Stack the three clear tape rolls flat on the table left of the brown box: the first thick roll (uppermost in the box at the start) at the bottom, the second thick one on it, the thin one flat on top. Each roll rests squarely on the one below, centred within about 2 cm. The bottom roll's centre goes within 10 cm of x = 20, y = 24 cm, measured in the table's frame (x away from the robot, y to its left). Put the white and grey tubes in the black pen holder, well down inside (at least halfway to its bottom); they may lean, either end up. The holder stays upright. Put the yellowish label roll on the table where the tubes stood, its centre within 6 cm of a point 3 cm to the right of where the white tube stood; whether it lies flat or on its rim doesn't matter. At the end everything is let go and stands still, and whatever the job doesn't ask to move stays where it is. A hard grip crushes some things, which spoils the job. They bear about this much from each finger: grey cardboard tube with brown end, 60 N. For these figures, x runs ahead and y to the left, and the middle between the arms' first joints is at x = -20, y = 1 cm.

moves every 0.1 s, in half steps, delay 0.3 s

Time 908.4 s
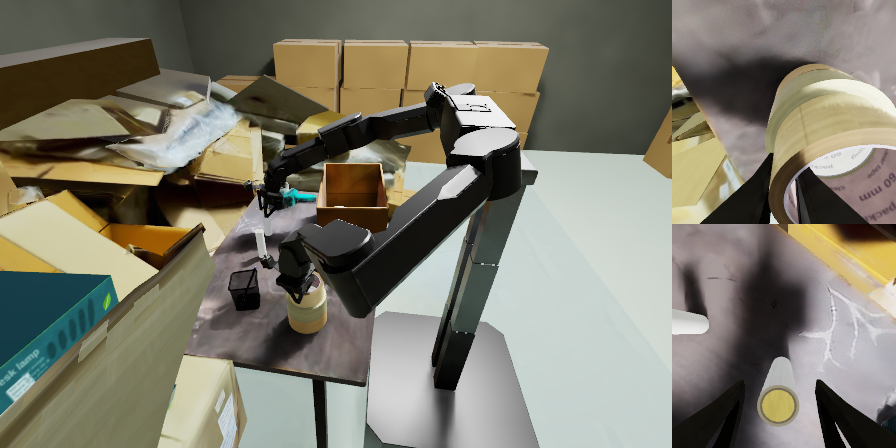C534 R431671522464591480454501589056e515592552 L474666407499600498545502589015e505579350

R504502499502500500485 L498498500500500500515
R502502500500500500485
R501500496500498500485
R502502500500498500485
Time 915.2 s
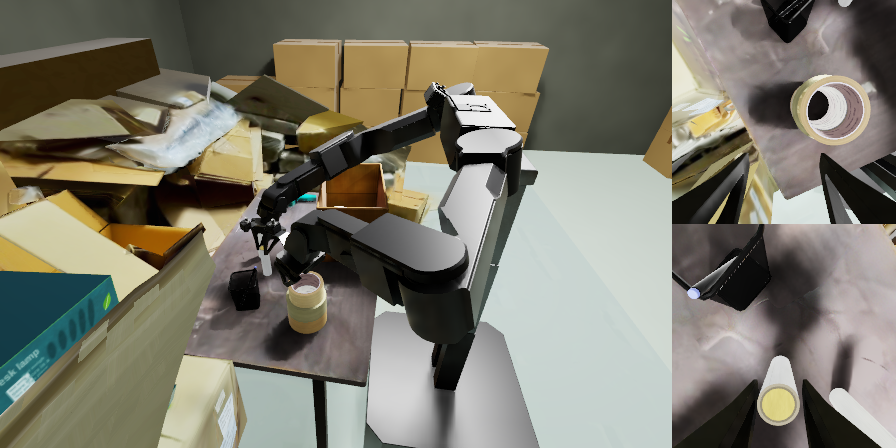C534 R440671464474592470426501567043e507600528 L474637398473594520561500579054e529565328

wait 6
R500484500
R500468500
R498448498
R494430499
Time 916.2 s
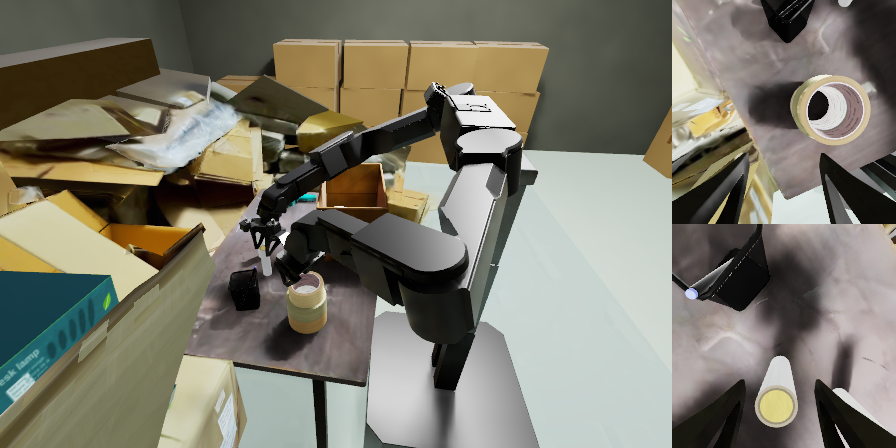C534 R440671465473592471427500568055e507600528 L474637398473594520561500579054e529565328

R487410508497500507500
R487402520497500507500
R491408522
R500412526497496505500
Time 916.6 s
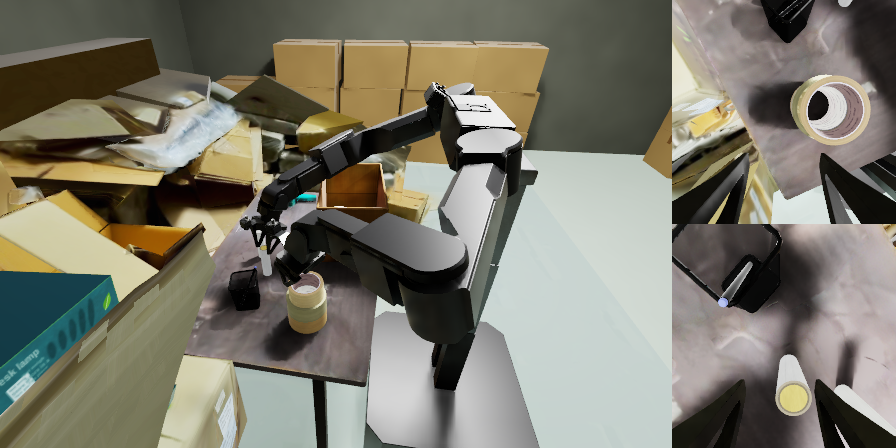C534 R441665462475592471426501567055e507599529 L474637398473594520561500579054e529565328

R511414533498492502500e512476553
R512412543498492502500e517478560
R500436530497496505500
R509442533497494507500
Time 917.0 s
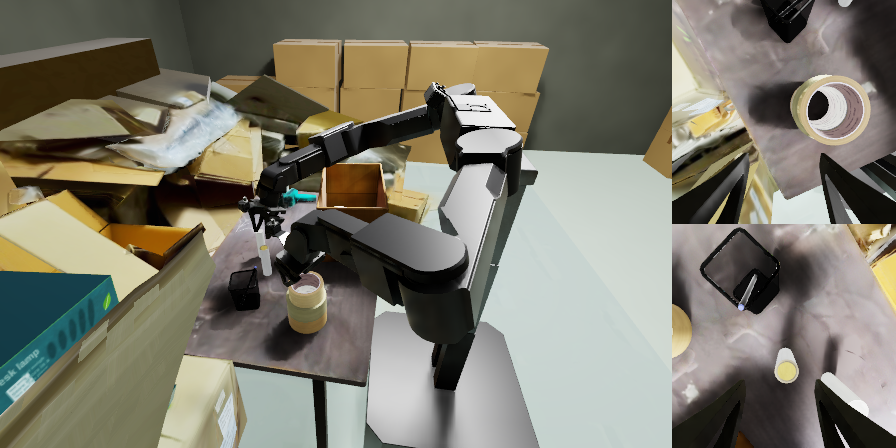C534 R442651464475592470424501565055e507593534 L474637398473594520561500579054e529565328

R522436541499490504500
R527422557499488504500
R507438546497494507500
R514444538497494505500
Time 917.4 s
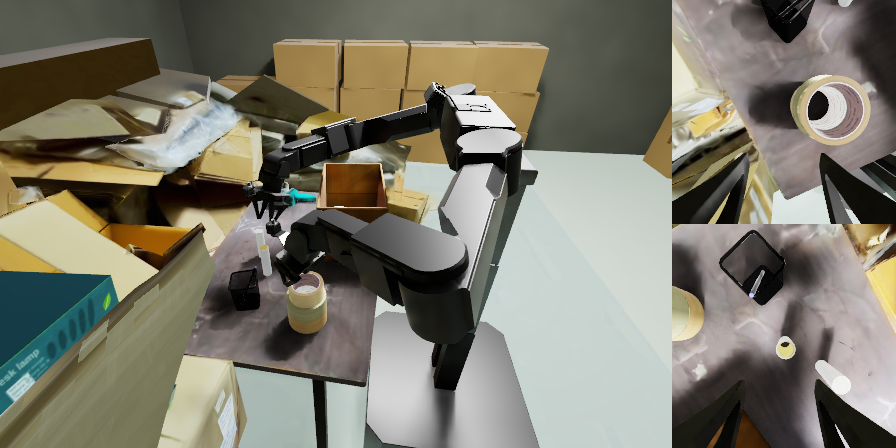C534 R446642468477592468421501561055e509591541 L474637398473594520561500579054e529565328

R534450541498488502500
R541438557499486504500
R518450550499496504500
R523456543499494506537e525460547
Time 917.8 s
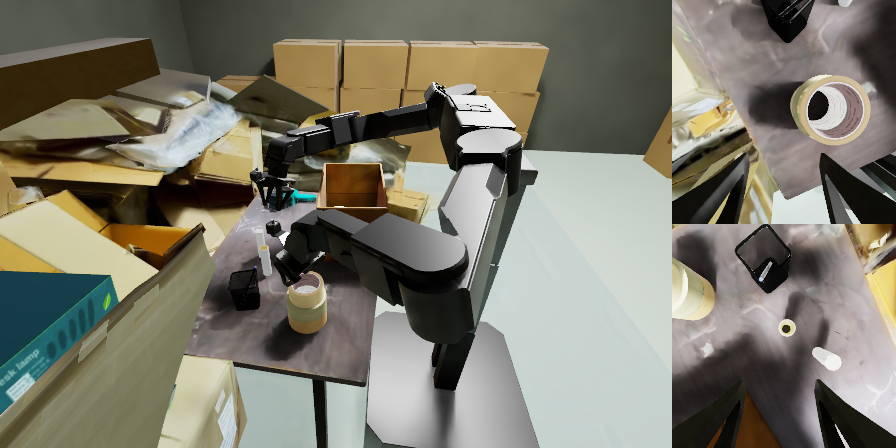C534 R451634475479592466416502555055e513588550 L474637398473594520561500579054e529565328

R543462542499484504537e532460552
R555462561503480504523
R530476552500494502505
R537484543500492502500 L490502516502502500500
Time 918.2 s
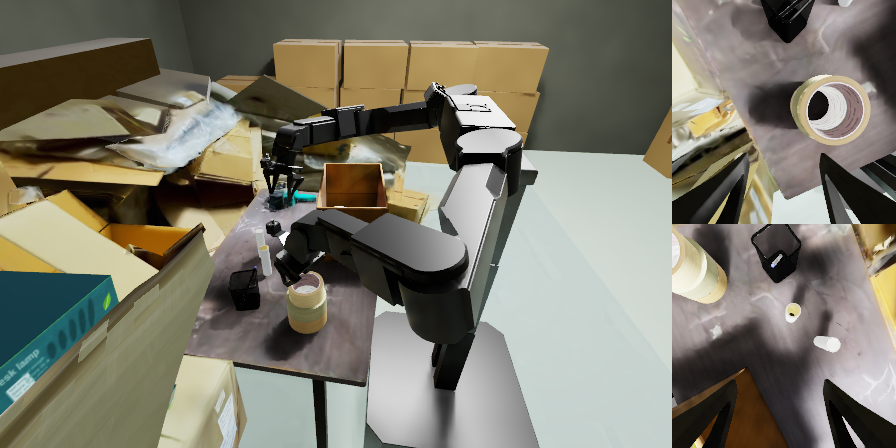C534 R457627481481591463412502548077e517584559 L474637398473594520561500579054e529565328

R553484541500486502500e539472547 L483502533
R565482555500484502500e553470557 L476502544502504500500
R538488553504492501500 L481502535
R536484541500492502500 L475502538500504500500
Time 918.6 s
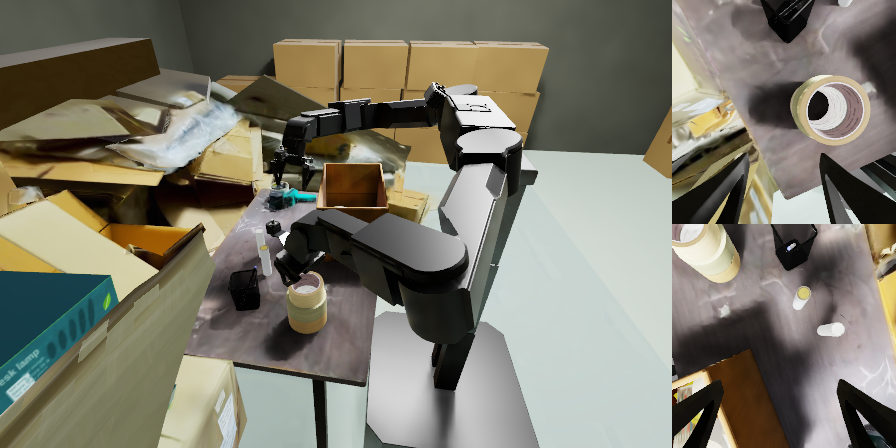C534 R465624489484591461408501540091e523580567 L474637398473594520561500580054e529566329

R552484539498486500500 L465502552500504500500
R565484555500486500500 L458502573502508502500
R538490551 L471500551502506502500
R540490539500492502500 L472502541502502500500
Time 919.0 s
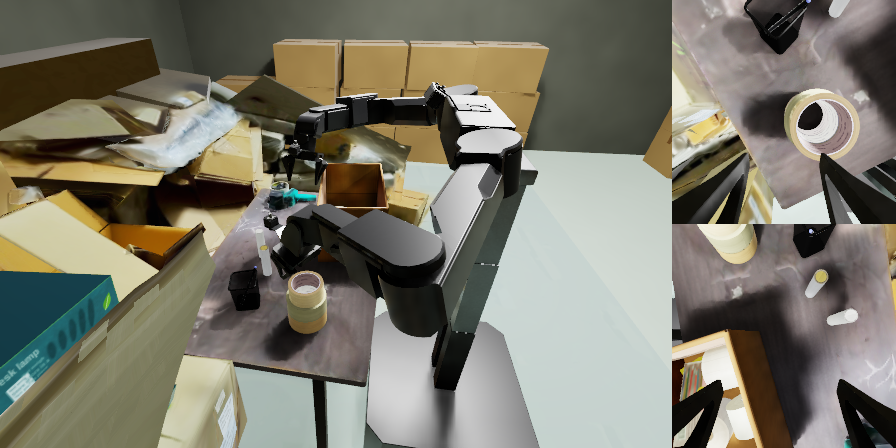C534 R474623496488591460405501531091e530578574 L470637405473594522563500578054e523567333

R554488536498484502500e547476533 L463502548502502502500
R566488553498486500500e565472543 L456502569502506502500e447524552
R542492550 L471500553e463520538
R540490541500492502500 L470506545502502500500
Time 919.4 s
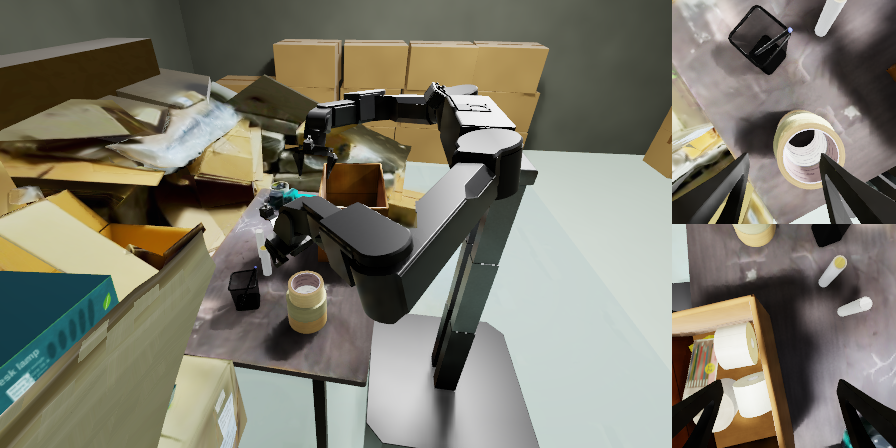C534 R483622503491591459403500522091e538576580 L465637416474593524566500575054e514569339

R556494536500482502500 L473520549499504496500
R566498551500484502500 L464518568500506498500
R543498542 L481514551
R535524519502498498500 L478512542500504498500
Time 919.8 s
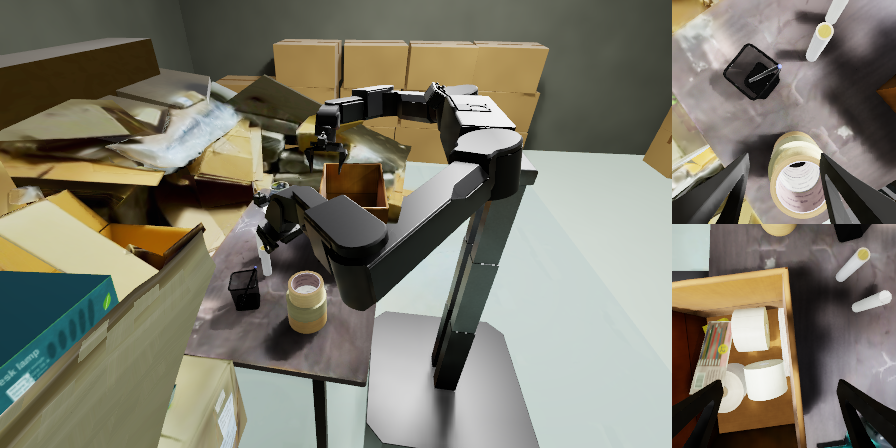C534 R492622510495591458401500513091e546573586 L459635426472592526569500572054e507571347

R541546502 L469510547500504500500
R555560500500496498500 L457510567500504500500
R539534506 L478508554e473522547
R525530502 L472506545500502500500e480520539
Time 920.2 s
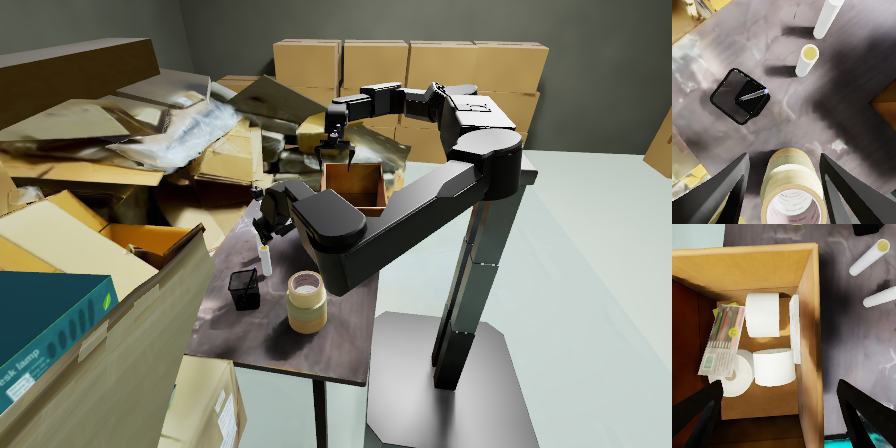C534 R500626515496591458400499507091e554573589 L453637437473592527572500569054e500573356

R515538492 L467508549504502499500
R526556482 L463520564502504498500
R520532487 L482516553
R511526482 L476518544500504498500
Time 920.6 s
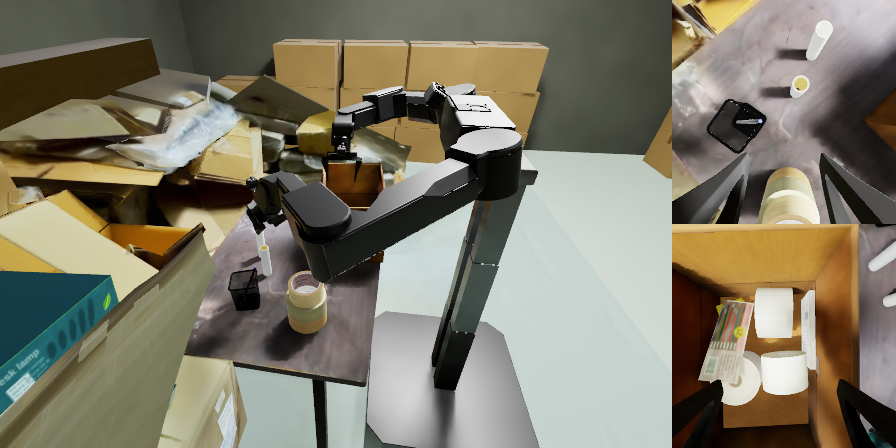C534 R505634515496591459400499507091e556577590 L449635446473592529575501567054e495574364

R505532477 L469520549500506498500
R510540474 L462522554
R506546473e488544488 L477542552500502500500
R502548475e488546486 L484560529
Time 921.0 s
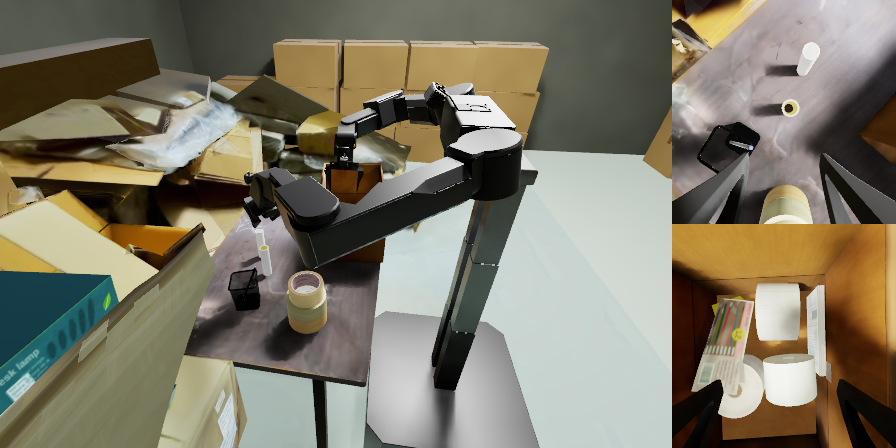C534 R507642513496591459400499508091e556582589 L444636456475592531578500563054e491576373

R503534477 L493562505e499540520
R495514491 L499564496495498495500e502540512
R490506499 L505552503
R493508497 L501544508
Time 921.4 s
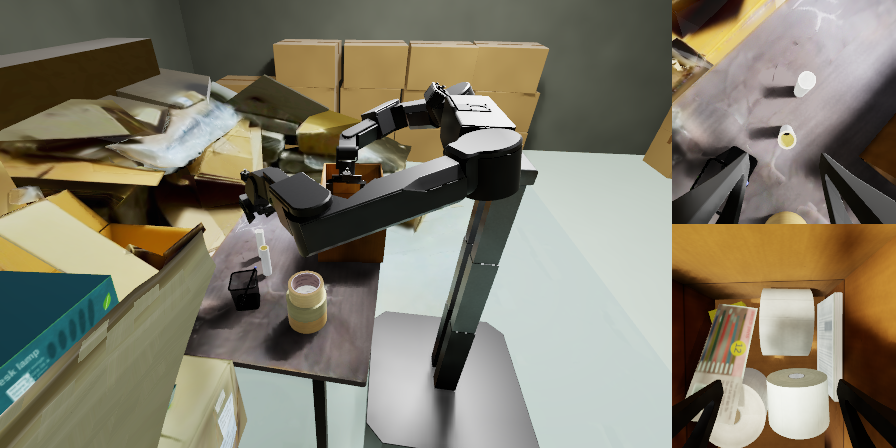C534 R509652507498591459400501506091e554589587 L439641465473591533579501561054e488578382

R497508494 L503540506
R495508495 L505540503
R495510497 L506536501
R495510495 L507534503
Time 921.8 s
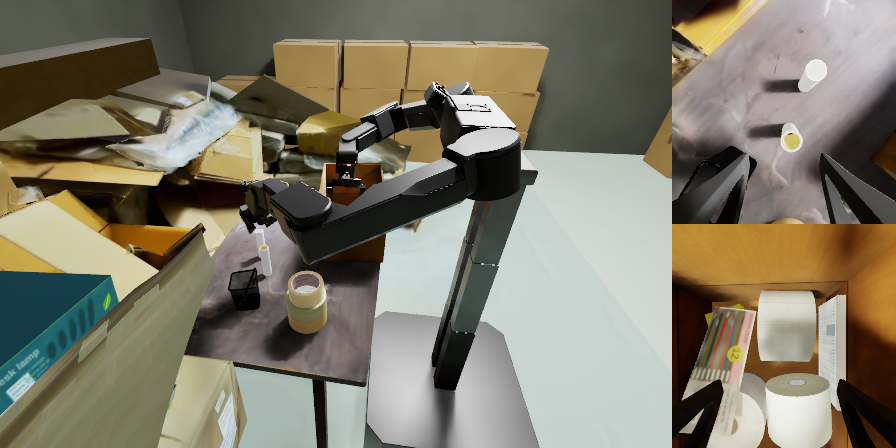C534 R509654506498591459400500506091e553591586 L439648464474591532579501562054e488583383

R498506498 L507530503
L507532503
L507534503
L509536503
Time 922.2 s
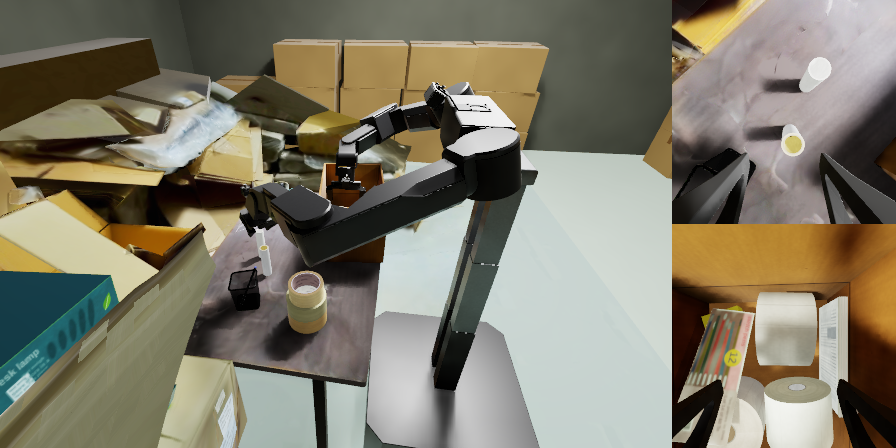C534 R508656505498591459400500506091e552592585 L438651464474591532578500562054e489585384

L509532503
L509526503
L507522503
L507520503
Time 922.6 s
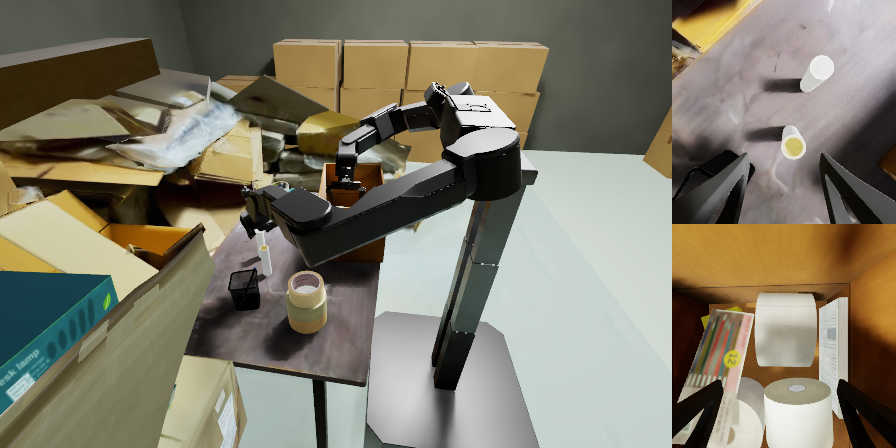C534 R508656505498591458400500506091e552593585 L438653464474591532578500562054e489586385

L507520503
L507516503
L504510499
hold
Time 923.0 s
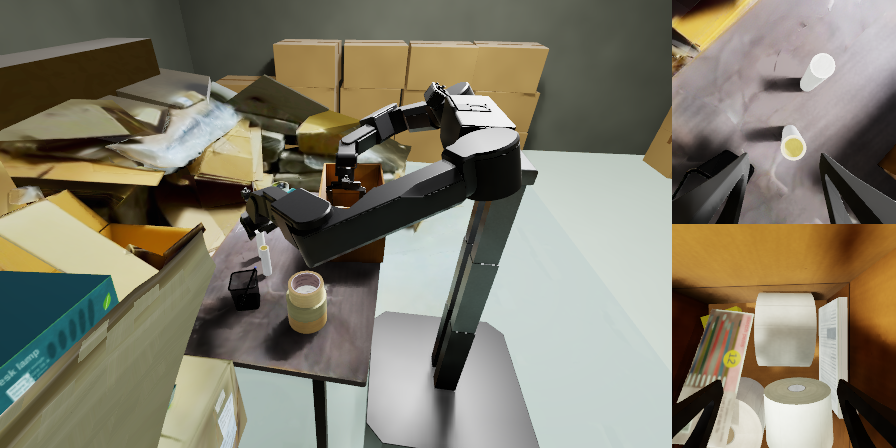C534 R508656505498591458400500506091e552593585 L439654464474591532579500562054e489586385

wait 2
L503520504
L507538507
L511550506
L509546505
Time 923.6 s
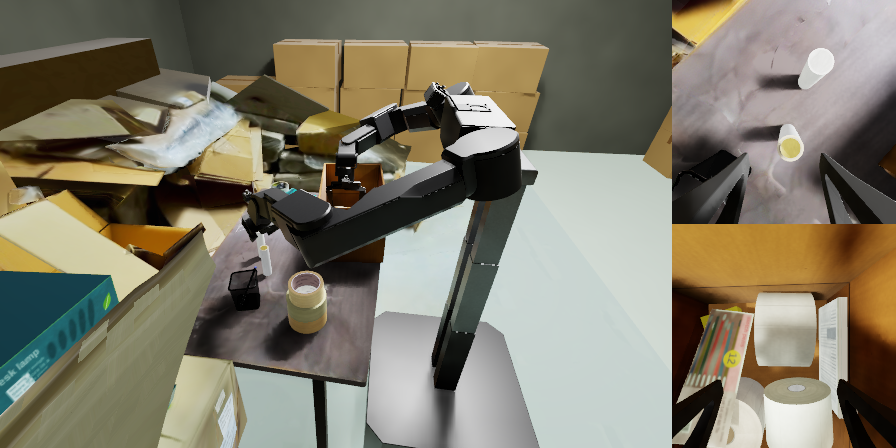C534 R508656505498591458400500506091e552593585 L439656465475591532579500562054e489588386

L500536502
L498534500
L500536500
L502536498
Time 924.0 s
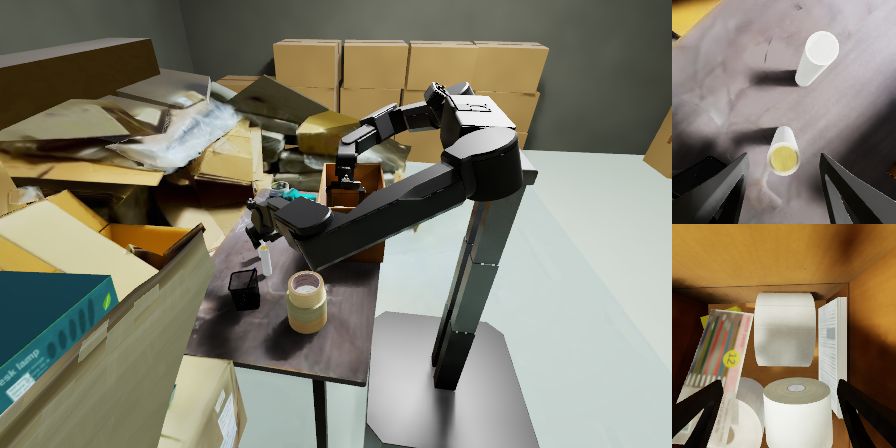C534 R508656505497591458400500506091e552593585 L441665466475591532579500561054e489592388

L500522500
L500506500
L498496502502500502492e504508497
L498496502502500502492
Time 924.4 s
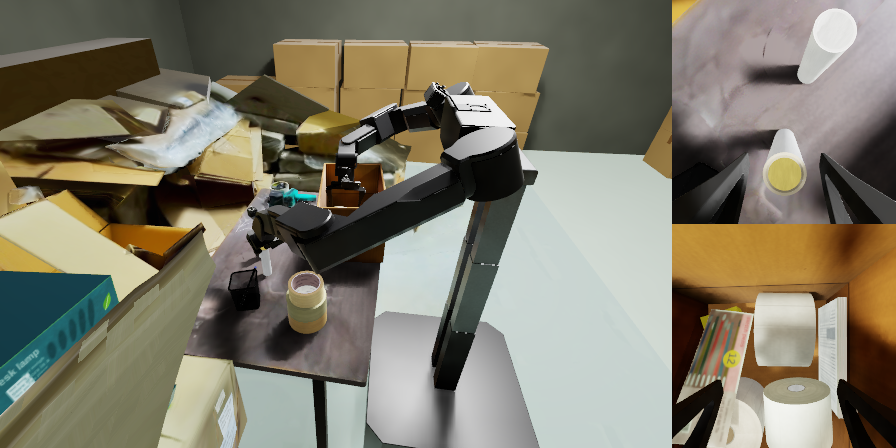C534 R508656505497591458400500506091e552593585 L441671466475592532579500562054e490595390

L503496504504500497485
L500494502502500500485
L496492501502498500485
L496492503502500500485
